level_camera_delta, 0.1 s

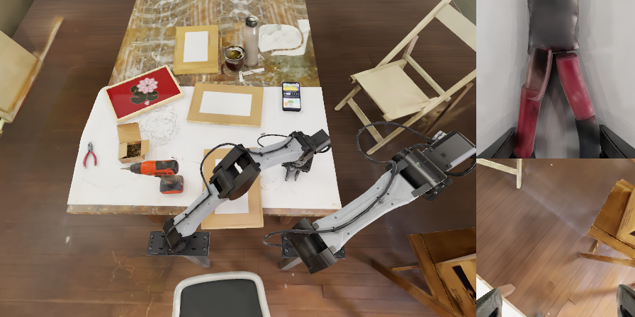R 452 630 276, 54 78 33, 63 -11 -77, 78. L 205 919 452, 8 96 26, 95 0 -31, 54. Camera 933, -2 89 46, 100 2 0

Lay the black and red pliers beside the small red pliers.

R500500500500500500501 L496478497499500502459
